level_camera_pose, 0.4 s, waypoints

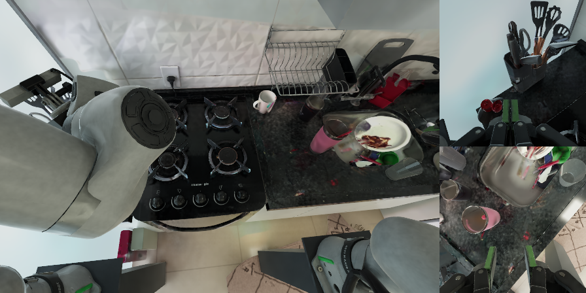R 586 395 261, 4 92 39, 67 26 -69, 36. L -318 382 213, -74 62 25, 42 13 90, 0. Camera 901, 4 88 48, 100 -5 0
R647599315504592539567526431036 L421595303426562525542513590000

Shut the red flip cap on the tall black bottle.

R648611310481598510514513402036 L421616305414551491490501599000
